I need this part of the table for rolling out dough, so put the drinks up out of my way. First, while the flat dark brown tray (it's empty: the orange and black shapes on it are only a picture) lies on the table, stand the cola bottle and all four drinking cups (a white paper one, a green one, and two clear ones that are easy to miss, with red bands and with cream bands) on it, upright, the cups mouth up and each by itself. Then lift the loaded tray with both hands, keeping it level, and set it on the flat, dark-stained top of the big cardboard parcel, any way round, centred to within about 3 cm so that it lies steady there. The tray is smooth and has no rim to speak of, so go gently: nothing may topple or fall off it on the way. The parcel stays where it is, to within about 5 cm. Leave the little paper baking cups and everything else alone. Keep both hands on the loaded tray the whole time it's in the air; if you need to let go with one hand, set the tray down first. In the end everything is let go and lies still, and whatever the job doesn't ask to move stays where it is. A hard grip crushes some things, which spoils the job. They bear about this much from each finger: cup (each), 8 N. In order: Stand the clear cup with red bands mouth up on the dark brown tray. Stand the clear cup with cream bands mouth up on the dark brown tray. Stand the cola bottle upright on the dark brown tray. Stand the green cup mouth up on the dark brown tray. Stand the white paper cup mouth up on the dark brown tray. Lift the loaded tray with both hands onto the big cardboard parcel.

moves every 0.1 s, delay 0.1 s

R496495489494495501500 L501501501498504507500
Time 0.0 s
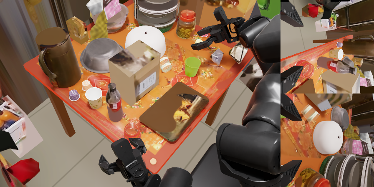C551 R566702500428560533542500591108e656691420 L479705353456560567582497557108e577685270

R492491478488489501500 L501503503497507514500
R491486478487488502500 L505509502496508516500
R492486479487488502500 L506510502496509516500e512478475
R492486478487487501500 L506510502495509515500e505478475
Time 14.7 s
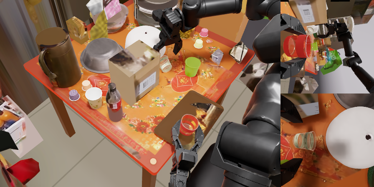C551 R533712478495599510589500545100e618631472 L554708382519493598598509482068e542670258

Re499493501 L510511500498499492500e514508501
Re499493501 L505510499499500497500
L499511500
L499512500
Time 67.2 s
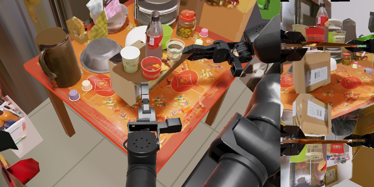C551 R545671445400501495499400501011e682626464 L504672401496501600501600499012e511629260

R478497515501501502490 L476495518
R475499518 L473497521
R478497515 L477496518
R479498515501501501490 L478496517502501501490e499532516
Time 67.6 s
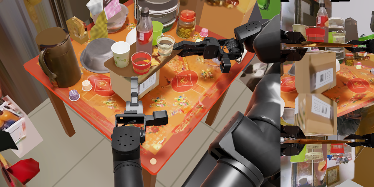C551 R536672452400501497499400501011e676631467 L495672408497501600500600499011e510642265

R479500515 L477499518
R479500513e488515502 L478499517
R487499508e494511500 L487497510
R493506504 L493503506500501500490
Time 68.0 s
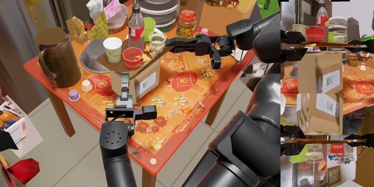C551 R529672458400500498500400500011e671635469 L487673414498500600500600500011e510652271

R495511502 L495509505
R496511502 L495509505
R497509501 L497507504
R497506501 L497504503
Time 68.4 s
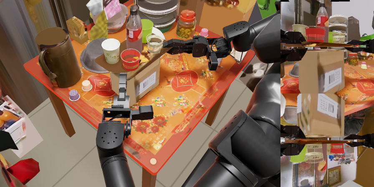C551 R527676460400500498500400500011e668638469 L485677416498501600500600499011e510656274

R498505500 L498504502
R499505499 L499504501
R500506498 L500504501
R500506498 L500504501
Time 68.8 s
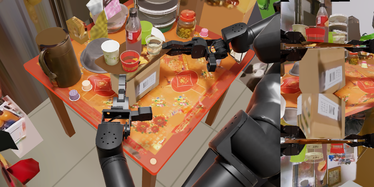C551 R526678460400500498500400500011e667639469 L485679416498501600500600499011e510657275

R499505498 L500504501
R499503498
R500502498
R500502498
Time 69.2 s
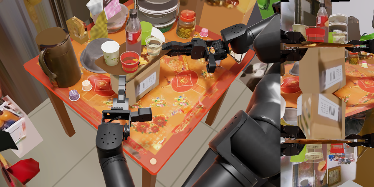C551 R526679460400499498501400500011e667640469 L484680416498500600499600500011e510657275

R500502498
R500502498
R500502498
R500502498
R500502498
R500502498500500499514 L501501500500500500514
R500502498500500499509 L501501500500500500510
R500502498500500500508 L501501500500500500508
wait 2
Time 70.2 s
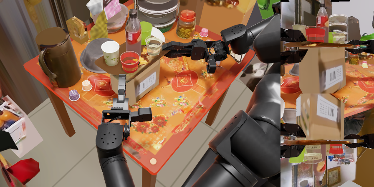C551 R526680459400500498500400500019e667640469 L484680416498500600499600500020e510657275

R500499502
hold
R500500501500501500522 L500500500500500500522
R500500501500501500522 L500500500500500500522
R500500499499500500517 L500500500500500500517
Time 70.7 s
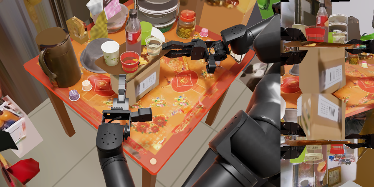C551 R526680460400500499500400499030e667640469 L485680416498500600499600500030e510658275

R500500500500500500507 L500500500500500500507
hold
hold
hold
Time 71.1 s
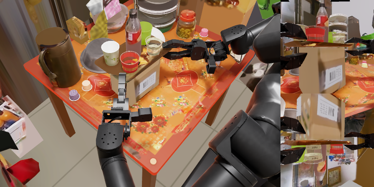C551 R526680459400500498500400500041e667639469 L485680416498500600499600500041e510657275

hold
R515500500 L500500485
R530500500 L500500470
R530502500 L499501471
R528500499 L501499473
R528497499 L502496472
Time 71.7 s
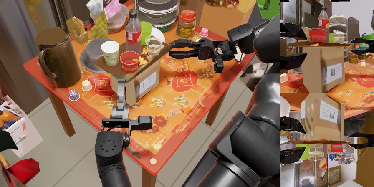C551 R535679460400499499501400499041e673635468 L484680407498500600499600500042e510650269

R527497500 L501496473
R516499499 L501498486
R520491499 L500490481
R530481498 L500479470
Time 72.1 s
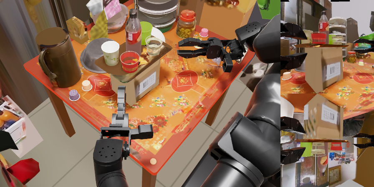C551 R544677460400500499500400499041e679629465 L485678398498500600500600500042e511639263

R522486500 L499487479
R508496500 L501498494
hold
hold
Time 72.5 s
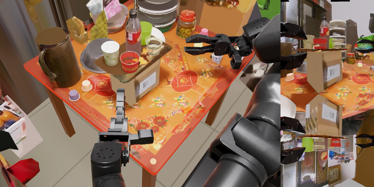C551 R551673460400500499500400499041e684623463 L485674391498500600499600500042e511628261

hold
hold
hold
hold
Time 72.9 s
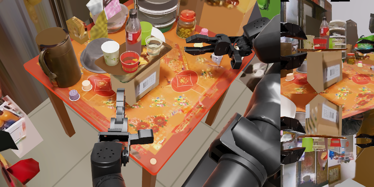C551 R551673460400500499500400499041e684622463 L485674391498500600499600500042e511628261

hold
hold
hold
hold
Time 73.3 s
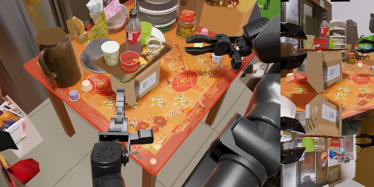C551 R551673460400500499500400500041e684622463 L485674391498500600499600500042e511628261

hold
hold
hold
hold
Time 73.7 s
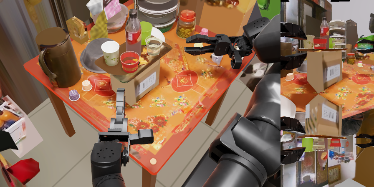C551 R551673460400500499500400500041e684622463 L485674391498500600499600500042e511628261

done
